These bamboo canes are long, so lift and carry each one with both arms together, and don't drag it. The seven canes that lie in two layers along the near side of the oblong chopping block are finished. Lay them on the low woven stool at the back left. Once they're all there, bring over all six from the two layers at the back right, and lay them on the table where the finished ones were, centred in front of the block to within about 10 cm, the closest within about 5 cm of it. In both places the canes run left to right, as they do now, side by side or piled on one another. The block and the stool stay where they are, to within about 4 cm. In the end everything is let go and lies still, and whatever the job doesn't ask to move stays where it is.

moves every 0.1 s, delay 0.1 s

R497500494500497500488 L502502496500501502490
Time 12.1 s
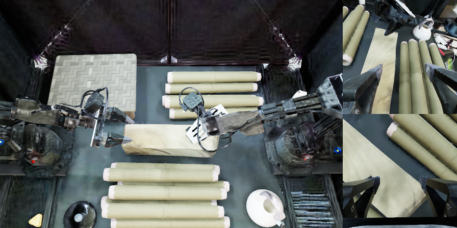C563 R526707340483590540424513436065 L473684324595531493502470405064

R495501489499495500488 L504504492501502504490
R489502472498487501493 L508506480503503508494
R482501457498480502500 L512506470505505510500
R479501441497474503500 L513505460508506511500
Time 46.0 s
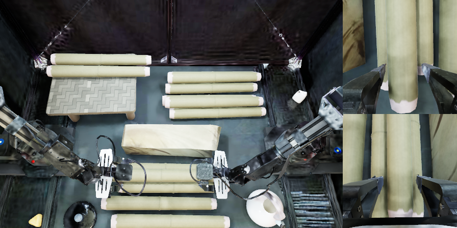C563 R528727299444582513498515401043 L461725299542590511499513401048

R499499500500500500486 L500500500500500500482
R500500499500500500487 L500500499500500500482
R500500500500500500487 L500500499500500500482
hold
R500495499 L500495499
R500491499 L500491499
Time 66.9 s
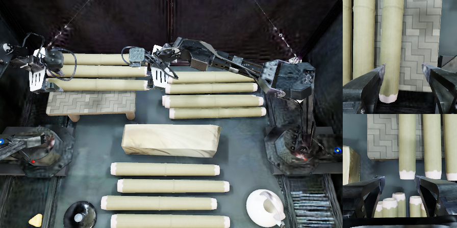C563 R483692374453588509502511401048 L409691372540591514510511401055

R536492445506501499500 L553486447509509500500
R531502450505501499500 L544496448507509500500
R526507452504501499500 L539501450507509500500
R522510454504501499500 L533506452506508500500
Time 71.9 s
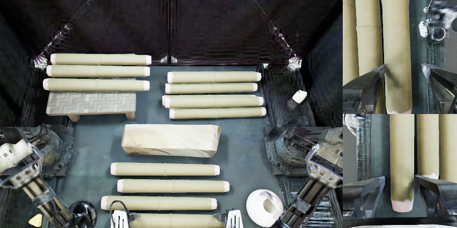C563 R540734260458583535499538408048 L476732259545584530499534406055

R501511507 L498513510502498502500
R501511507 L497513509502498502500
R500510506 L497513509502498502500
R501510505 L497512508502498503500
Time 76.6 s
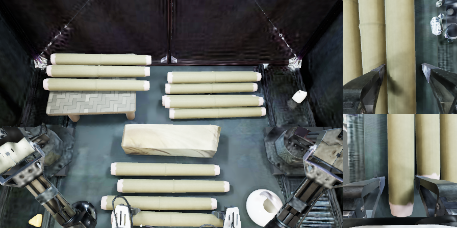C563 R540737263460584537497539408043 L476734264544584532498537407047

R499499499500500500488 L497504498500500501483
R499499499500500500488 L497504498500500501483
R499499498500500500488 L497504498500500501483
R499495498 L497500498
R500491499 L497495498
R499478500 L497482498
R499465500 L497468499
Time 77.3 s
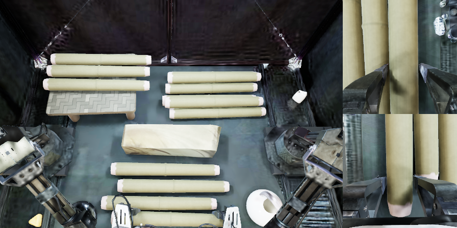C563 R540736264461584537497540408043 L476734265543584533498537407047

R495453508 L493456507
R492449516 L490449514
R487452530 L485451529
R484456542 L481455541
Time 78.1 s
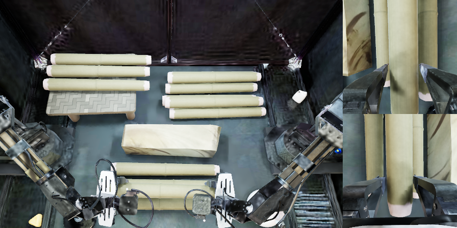C563 R529710289461585536498538408043 L465708290543585532498536407047

R475476573500499501490 L471474571
R475478572 L471476571
R474480572 L470478571
R473480572 L470481570
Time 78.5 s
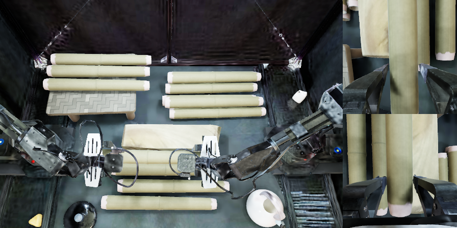C563 R518702315460584536498538408043 L455700315543584532499536407047

R471481570 L468482570500500500490
R470482570 L466483569
R469485565 L466486564
R470487560499500500490 L466489560501498501490
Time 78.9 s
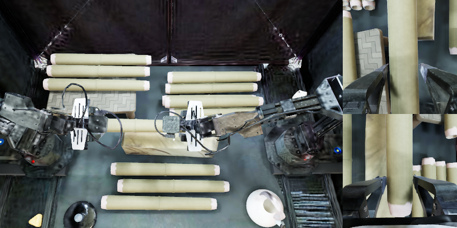C563 R507696340459584535498538407043 L444693339545583532498536407047

R471490552 L468491552
R472492547500499499490 L469493548500497501490
R472493542 L468495542500497501490
R471495539 L468496539500497501490
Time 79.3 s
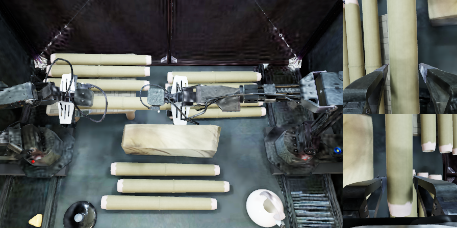C563 R498693355459584535499538407043 L434690354545583533498538407047

R469498534 L465498534500497501490
R466499530499499500490 L462499531499496501490
R460504520 L456505521499496501490
R455508512 L451509512499496500490
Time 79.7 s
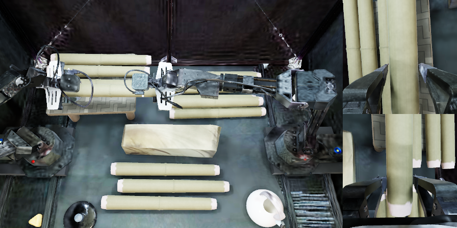C563 R483693367459584534500537407043 L420689366544583534499538408047

R458518506500499499490 L453520505499496500490
R464525503 L458527502499496500490
R480529502 L474531502499497500490
R492530501 L486532502499497500490
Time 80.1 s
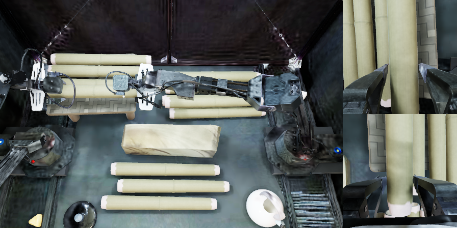C563 R470702368458585533500537407043 L407698366543583535500539408046

R500525502 L493527503
R502521501 L495522504
R503514501 L495515504
R503510501 L495511503
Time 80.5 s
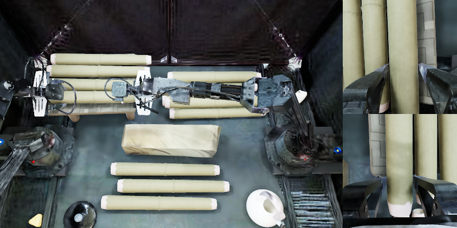C563 R469709368458585533501537407043 L406706366543583535500539408046

R503505501 L495506503
R503502501 L495504503
R503501501 L495501504
R503500501 L495501504
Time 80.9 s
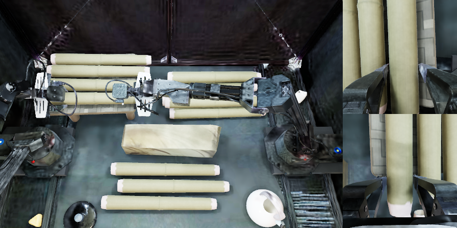C563 R469710368458585533501537407043 L406707366543583535500539408046

R503500501 L495501503
R503500501 L495501504
R503499501 L495501504
R503499502 L495501504
R503500501 L495501504
R503500502 L495501503
R503500501 L495501503
R503500501 L495501503
R503501501 L495501504
R503500501 L495501503
R503499501 L495501503
R503500501 L495500503
R503502502 L495502504
R503503502 L495503504
R502503503 L495504504
R502504503 L495504505
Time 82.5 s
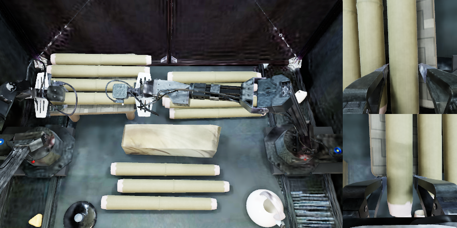C563 R469711368458585533500537407043 L406708366543583535500539408046

R503504503500499499514 L495503505500497501514
R502502502500499499506 L495502504500497501509
R502495500 L497497501499498500506
R500487499 L502491495
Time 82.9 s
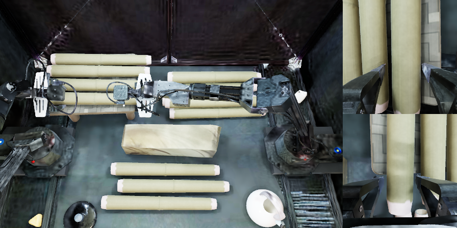C563 R470713368460586533502537407049 L404708368540584537502540408055

R502475496 L506479492
R503461494 L509468493
R516449499501500505500 L525462500
R528441504501499508500 L539460508500504499500
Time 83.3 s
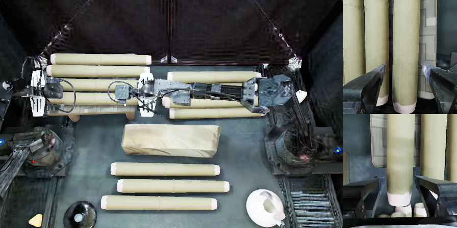C563 R474708367463587533502536407048 L406700366539584537506537407055

R536450504501499508500 L548465507501506500500
R538461504501499508500 L546473503501505500500
R537476492501500507500 L542484490502504500500
R535485479500499507500 L539492479502504500500
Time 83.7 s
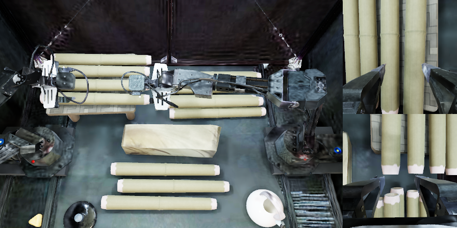C563 R487697367457584533502537407048 L421692367541584536505537407055

R530493467500499506500 L537498468501505500500
R526498457500498506500 L534502463502504500500
R523503451501498505500 L530507458502504501500
R522504450501498505500 L527512454502505502500
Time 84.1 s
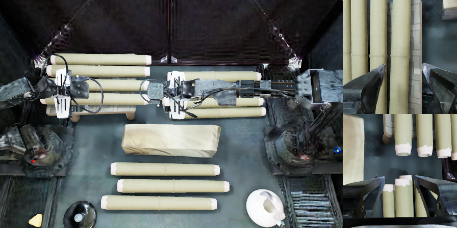C563 R499697355453582533500537407048 L433692355544583535505536407055

R521508446501498504500 L525517449502505502500
R522511442501498504500 L524520445502504502500
R523517434501497504500 L525523437502504502500
R524520428501496504500 L525525433503504503500
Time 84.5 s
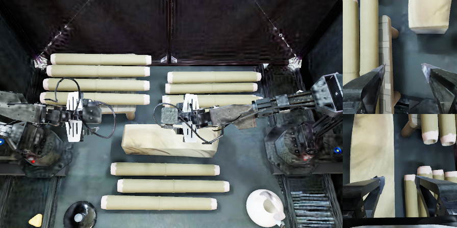C563 R508703336451581533498537407048 L443699335544584532504534406055

R523522426501496504500 L525526429503504502500
R523523425501497503500 L527524427503504500500
R524525425502497502500 L527523425502503499500
R524528426502497501500 L527523424502503499500
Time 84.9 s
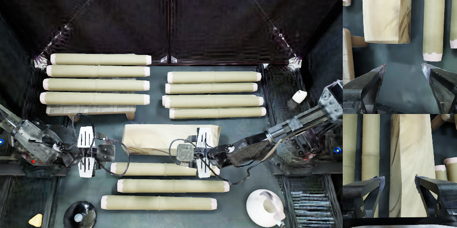C563 R516709313447579532497536407048 L451708314542585533502535406055

R523530426502497501500 L526524424501503500500
R524531427 L526525424501503500500
R521528432 L524523430
R517523437 L521520434
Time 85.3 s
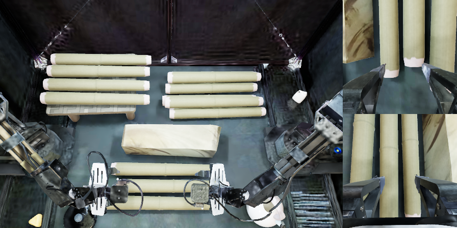C563 R526721285446578533499538408048 L461720286541585533500536407055

R511517454 L515513451
R507512468 L510508466
R502506483 L505501481
R499502492 L502497489
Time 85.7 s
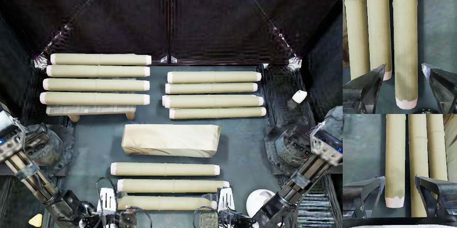C563 R530726274446577533500539408048 L466726274541585533499536407055

R498500495 L500495493
R498499496 L499494494
R498499495 L499494494
R498499495 L499494495
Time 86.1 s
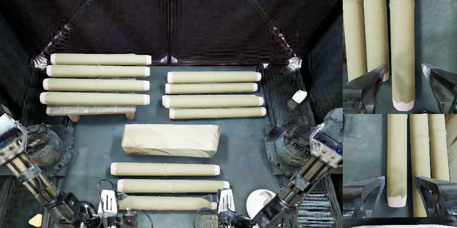C563 R530726274446577533499539408048 L466726273541585533499536407055

R498499496 L500495496
R499499498 L500495498
L501496498
L501496499
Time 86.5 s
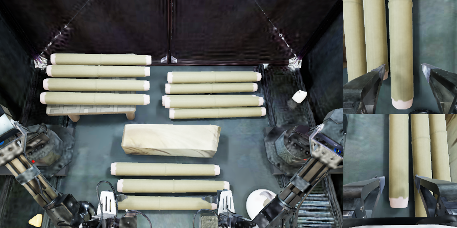C563 R530726273445577533499539408048 L466725273542585533499537407055

L501497499
L501497499
L501498499
hold
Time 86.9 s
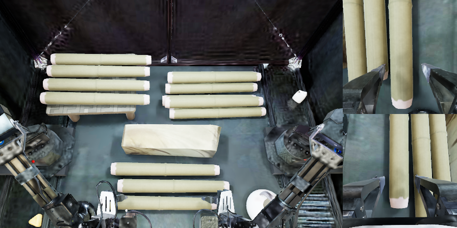C563 R530726273445577533499538408048 L466724272542585532499536407055

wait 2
R500505502500500501500 L500504502
R500510504 L500510504
R501519508 L500519509
R503525512 L498527513
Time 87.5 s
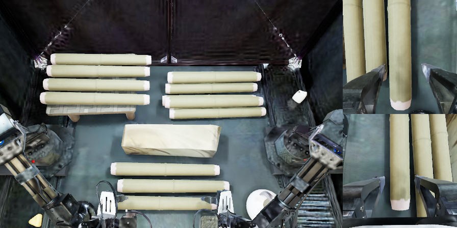C563 R529728273444576532498538407048 L467725272544585530499534406055

R503524513 L498528515
R502520513 L498525515
R501515512 L498521514503500502500
R502513512 L497518513503499502500
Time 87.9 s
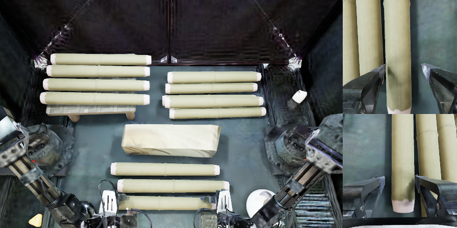C563 R530734274443576531499538407048 L467731273544584530499534406055

R502511510 L497514511
R502510509 L497512511503499502500
R502510508 L496512510503499502500
R503509508 L496511509502499502500
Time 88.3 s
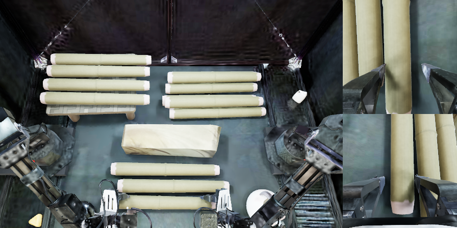C563 R529734275442575532499538408049 L467732274545584530499534406055

R502509507 L497511509502499503500
R503509507 L497511508502499503500
R503508506 L496510507502499503500
R503508506 L496510506
